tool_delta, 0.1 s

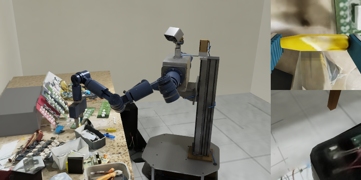R -139 1013 2499, -73 65 22, 28 -1 96, 92. L -354 809 1568, 0 100 1, 25 -1 97, 56. Base. Head 53 43. Camera 851, 0 34 94, 100 0 0

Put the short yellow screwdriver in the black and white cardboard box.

R500500500500500500499 L506499457500501497459 B500500499 E499500
